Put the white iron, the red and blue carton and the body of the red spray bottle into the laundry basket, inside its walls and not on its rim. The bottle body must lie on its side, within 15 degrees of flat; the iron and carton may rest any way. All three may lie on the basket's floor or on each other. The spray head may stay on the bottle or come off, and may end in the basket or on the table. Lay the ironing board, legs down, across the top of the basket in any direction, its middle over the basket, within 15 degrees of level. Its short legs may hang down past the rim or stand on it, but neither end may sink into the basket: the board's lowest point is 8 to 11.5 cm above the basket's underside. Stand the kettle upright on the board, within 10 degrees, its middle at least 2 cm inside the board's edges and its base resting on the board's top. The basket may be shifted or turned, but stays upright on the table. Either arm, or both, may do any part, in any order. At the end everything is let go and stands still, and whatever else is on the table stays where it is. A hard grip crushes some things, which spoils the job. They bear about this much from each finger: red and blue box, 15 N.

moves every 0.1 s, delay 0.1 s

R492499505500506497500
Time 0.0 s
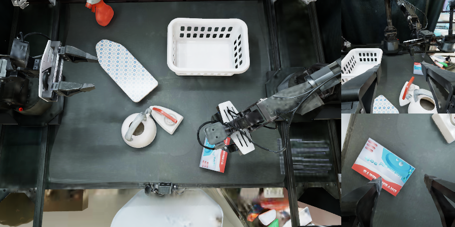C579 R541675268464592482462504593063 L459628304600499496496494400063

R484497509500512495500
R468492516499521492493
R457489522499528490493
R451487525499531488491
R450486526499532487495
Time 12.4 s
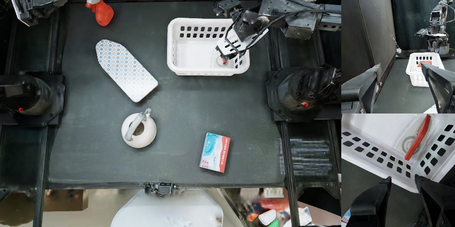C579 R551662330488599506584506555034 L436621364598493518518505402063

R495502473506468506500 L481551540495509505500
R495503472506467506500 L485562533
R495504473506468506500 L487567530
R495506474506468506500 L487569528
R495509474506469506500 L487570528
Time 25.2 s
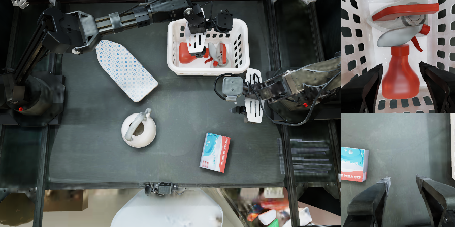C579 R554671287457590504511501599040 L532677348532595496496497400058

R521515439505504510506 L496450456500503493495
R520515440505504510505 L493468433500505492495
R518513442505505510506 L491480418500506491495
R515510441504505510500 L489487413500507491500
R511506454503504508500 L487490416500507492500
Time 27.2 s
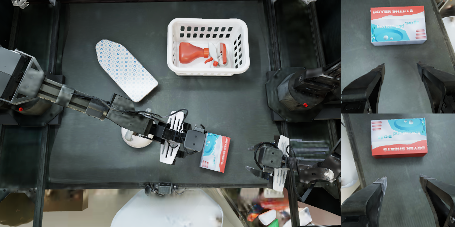C579 R565679251441579515525500597049 L520680263557581485475499403051

L498505498
L498502498
L499501498
hold
hold
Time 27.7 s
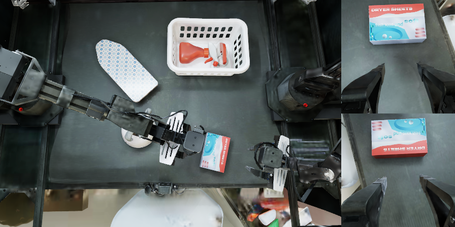C579 R565679251441579515525500597049 L519681262556581485475499403051

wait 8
R493511501 L509507500
R486521502 L518515497
R481529505 L524518497
R479532508502501499500 L526516497
R480530508 L524516498
R482528508 L524515499
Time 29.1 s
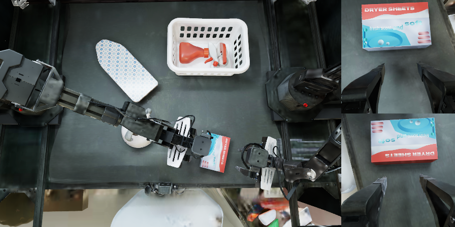C579 R559687251441580514525501597049 L525690260555582485474499403051

R486519508 L520508501
R489511508 L517500501
R494506505 L513495502
R497504504 L510492503
R499503503 L507494506
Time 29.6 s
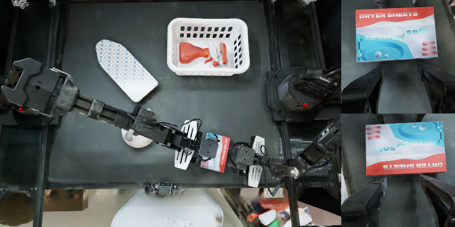C579 R553693252441580515525500597049 L530694258555582484474499403051

R500502503 L506494505
R500502503 L505495505
R500502503 L506493505
R500502504 L505494504
R500502503 L503496502
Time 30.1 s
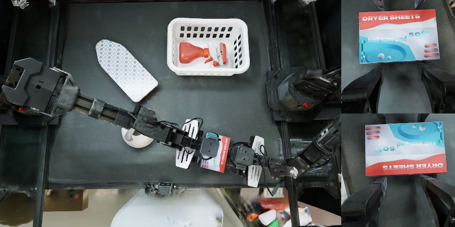C579 R553693253441580515525500597049 L531694259556582485475499403051

R500501502 L501497500
L501497499
hold
L500498500
hold
L501497500
hold
hold
hold
L500498500
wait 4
R499500500 L501500499
hold
hold
hold
R495499501 L507501498
R493499502 L508502497
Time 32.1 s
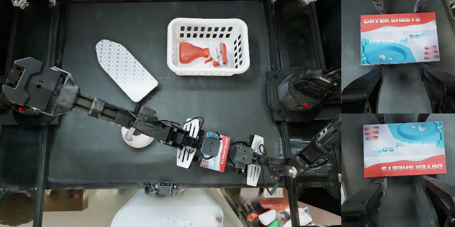C579 R553694253442580515525499597049 L532693259556581485475499403051

R493499502 L506505498
R492498503 L505504498
R493498504 L503504500
R493497503 L502503499
R494489503 L502494500
R494481505 L501486500
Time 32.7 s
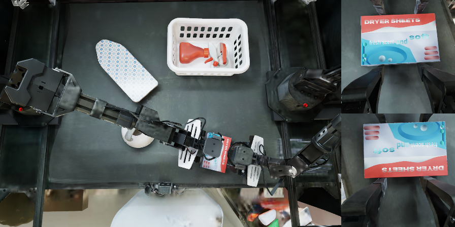C579 R553694253443580515523499597049 L533693259555582485475499403051

R493475510 L501480506
R493473513498502502500 L502472509
R493475519498502502500 L502471516
R493477527 L503472522500499498500
R492478532500501501500 L501472528
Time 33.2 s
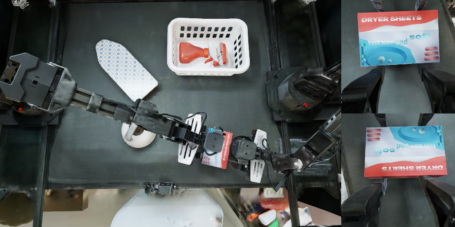C579 R553685257442580514523500597049 L532687263554583485475499403051

R492479536 L500472530500498497500
R493479537 L500473533500498497500
R493479536500501502500 L499473532499498497500
R494480537 L499473532499498498500
R494480537500500501500 L499473532
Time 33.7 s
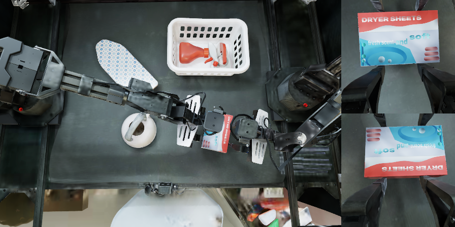C579 R552676272442580513521499598049 L531677278555583487477500403051

R494480537 L499474531
R494481536 L498476532499498498500
R494481535499500501500 L498476530499498498500
R495483535 L497478529499498498500
R495484534 L497480530
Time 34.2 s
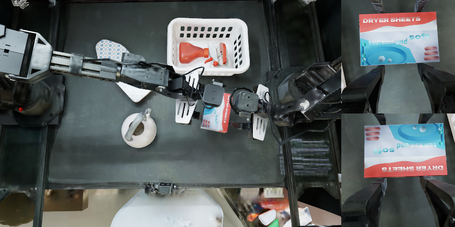C579 R551668288442581513519498598049 L530668293556582488479500402051

R495485534499500502500 L497483530499498498500
R494486534 L496486529
R494487534 L496489529
R493488534499500502500 L497493530499499500500
R493490534 L497494530
